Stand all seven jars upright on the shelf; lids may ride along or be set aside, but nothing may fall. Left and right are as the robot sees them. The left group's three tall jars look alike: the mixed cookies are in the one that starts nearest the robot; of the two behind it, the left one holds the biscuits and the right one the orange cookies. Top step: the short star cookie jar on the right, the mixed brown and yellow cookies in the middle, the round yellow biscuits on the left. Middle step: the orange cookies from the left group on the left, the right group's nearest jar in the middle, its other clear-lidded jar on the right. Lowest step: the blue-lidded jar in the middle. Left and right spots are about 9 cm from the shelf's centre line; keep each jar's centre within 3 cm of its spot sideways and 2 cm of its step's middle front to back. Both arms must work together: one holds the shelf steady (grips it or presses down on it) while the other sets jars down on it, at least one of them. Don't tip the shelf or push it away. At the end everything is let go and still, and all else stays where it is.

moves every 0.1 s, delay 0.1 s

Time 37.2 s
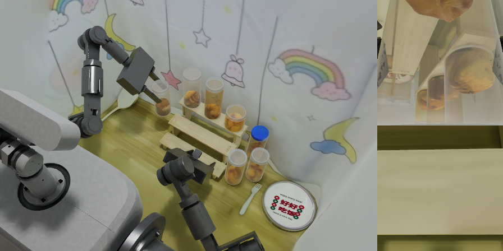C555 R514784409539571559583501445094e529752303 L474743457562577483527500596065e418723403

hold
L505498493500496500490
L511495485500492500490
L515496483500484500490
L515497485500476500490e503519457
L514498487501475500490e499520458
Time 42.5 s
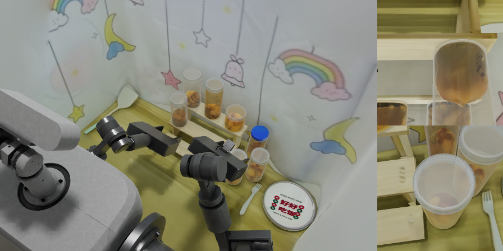C555 R539739389546571553576500434094e533745313 L482760422539570559417500555079e393753365

hold
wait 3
R502509501 L504507504
R504517502 L507514509
R506529504 L509523514
R508538506 L511530516e492502519
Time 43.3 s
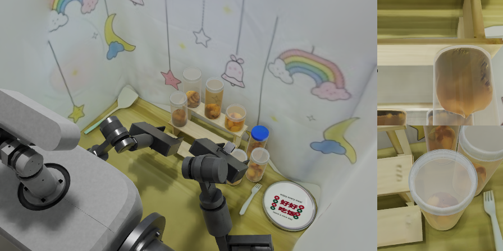C555 R540746390546571553576500435094e533748308 L485766426539570559417500555079e391754367

R508539506 L509532513e490503518
R508538506 L507531511
R507530505 L504524506
R505522504 L501517502
R503516503 L498512498
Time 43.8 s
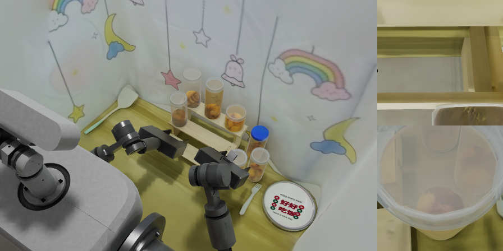C555 R544763393546571553576500435094e535753297 L489780431540570559417500555079e387755372

R502513503e496504490 L497508496
R501507502e495503494 L497507495e493502505
R500502500 L497507495e493502506
L498504498
hold
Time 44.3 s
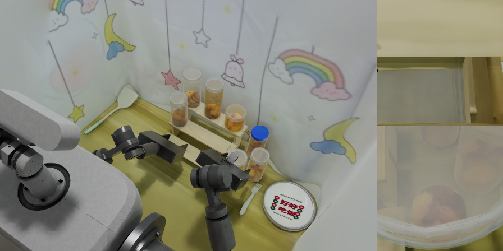C555 R545767394546571553575500434094e535754294 L487784428540570559417500556079e385756372

hold
hold
R499500501500500500462
R497500503501500500462
R498500502500500500481
R499500500500500500489
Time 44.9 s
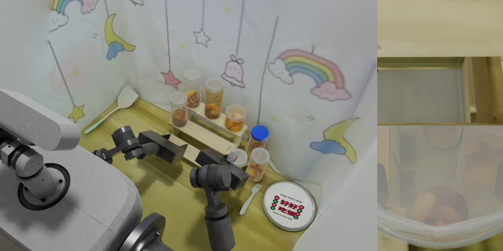C555 R544767395546571553576500435067e535754295 L487784428540570559417500556079e384756372

R500491497500500500489
R499483495500500500489
R498468491
R498455488
R498456489
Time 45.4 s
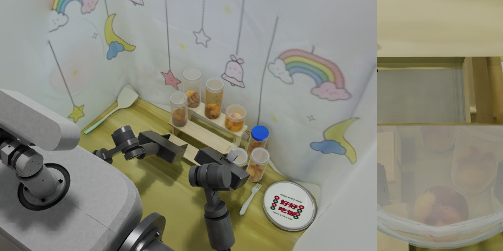C555 R543754390546571553576499435067e534752300 L487784428540570559417500556079e384756372

R498461490
R498471493e495490519
R499481495e496493513
R499491498
R500498500
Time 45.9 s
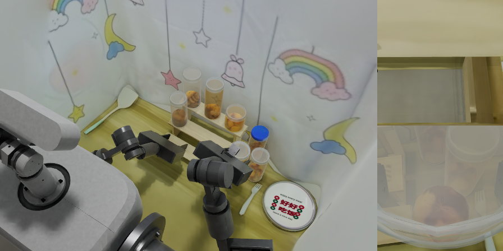C555 R543741386546571553576500435067e533747310 L487784428540570559417500556079e384756372

hold
hold
R492498508 L499502499
R485496516 L499504498
R472493530500496500490 L499504498
R462492542500492500490 L498504498
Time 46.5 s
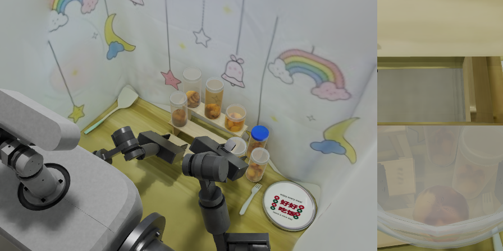C555 R536739394545571554577499436067e529744315 L488784428540569560417500556079e384756373

R459493548500490500490 L498505497
R459493551500488500490 L498505497e496501506
R462496552500490500490e495479526 L498504498e497500508
R465497553501492500490e497477527 L498503498
R475501545500495500490 L499503498
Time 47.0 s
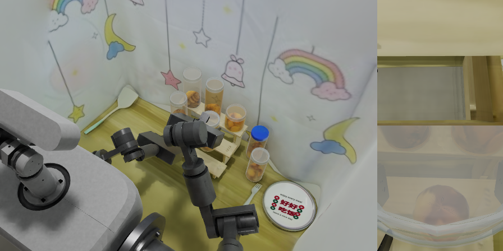C555 R515737421534571561587500451067e522736327 L487784428541568561417500556079e383756374

R481506536 L499504498
R489511520 L498503498
R496514507e507501500 L498503498
R499512502e512501500 L499504498
R501509500 L499504498e499500507
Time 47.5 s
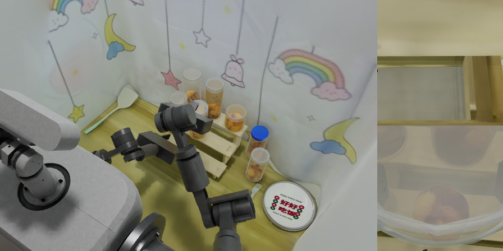C555 R509742431533572562588500453067e520731332 L487784428541568561417500556079e383756374

R500504500 L498503498e498500507
L499503498
L499504498
L498503498
L498503498
L499504498
L499504498
L499503498
L499503498
L498503498
L498503498
L499503498
L499504498
R500500500500500500514 L498504498
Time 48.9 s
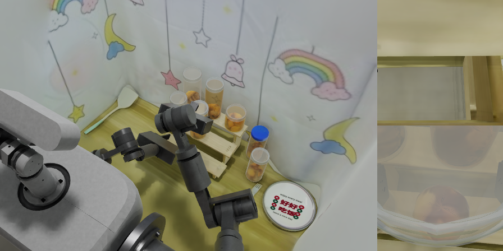C555 R510742431533571562588500453067e521731332 L488784428541568561417500556079e383756376

R500500500500500500514 L499503498
R500500500500500500505 L499503498
L499503498
L499503498
L498504498
R495499489 L499502499
R490498478 L500500500
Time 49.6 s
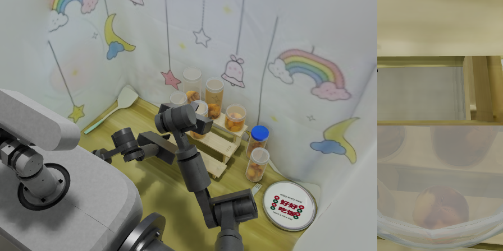C555 R509742429533571562588500453080e523732331 L488784428541568560417500556079e383756376

R496495465 L500499501
R504492455e515511489 L501499501
R520493458500498500500e530511486 L501498501
R534495464500497500500 L501497501
R531499476
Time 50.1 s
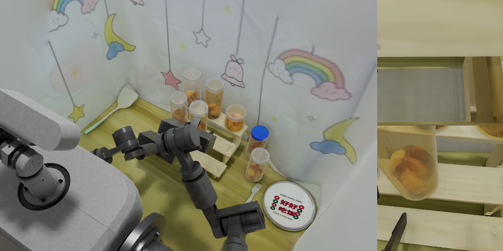C555 R515739409531571563589500455080e529737325 L488784428540570560417500556079e384756377

R521500486500499500500 Le499499507
R510500494 Le499499507
R503500498
hold
hold
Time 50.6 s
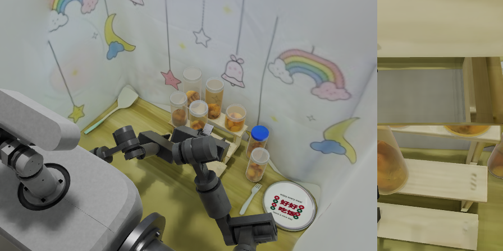C555 R521739405531571563590500456080e535740321 L487784428540570559417500556079e384755378

R501499501e499501499
R502497501500498501500e496503497
R506495500501497502500e493506493
R511493500501496502500e489508490
R516492499500495503500e486509489
R522494496501496503500e484509487
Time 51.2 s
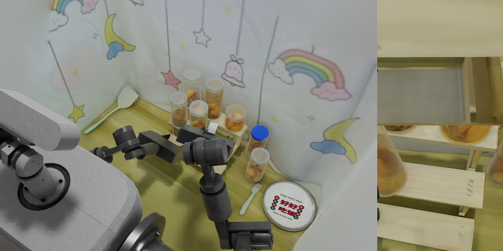C555 R525736406524572565593503462080e531743317 L487784428540570559417500556079e384755378

R530497493502497502500e483511484
R536500490e483510484
R541504486500499501500e483508485
R544508482500500500500e484508484
R544512479500501499500e485508483
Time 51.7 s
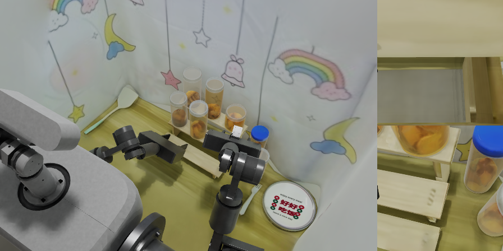C555 R545736400521571568594504467080e522747310 L487784428540570559417500556079e384755378

R540513478499501498500e487507485
R535513478499502498500e490505488
R526511482499502498500e492504490
R514508489e496502495
R505503496e499500499
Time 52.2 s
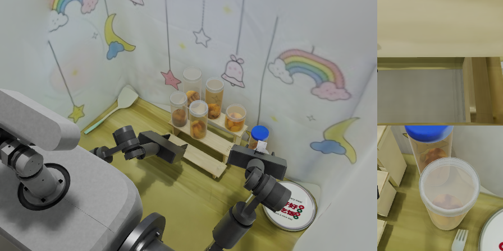C555 R561742391525571566594500465080e517750303 L487784428540570559417500556079e384755378

hold
hold
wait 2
R501508502500500500509
R503517503500500500509
R504529505e508511477
